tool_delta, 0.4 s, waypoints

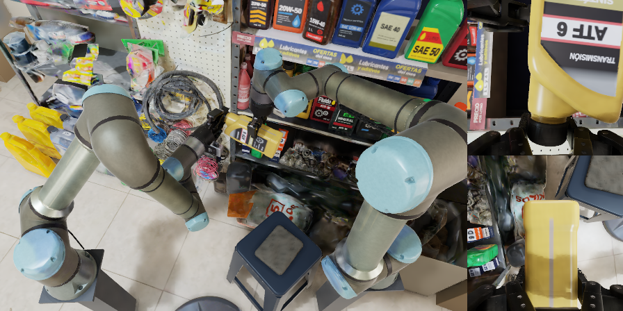R 84 848 720, -4 100 2, -48 0 -87, 56. L -32 841 792, 54 4 84, -3 100 -3, 45. Camera 1635, 0 81 59, 100 0 0

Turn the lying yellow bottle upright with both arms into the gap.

R494501529502448502460 L507471500499500556459
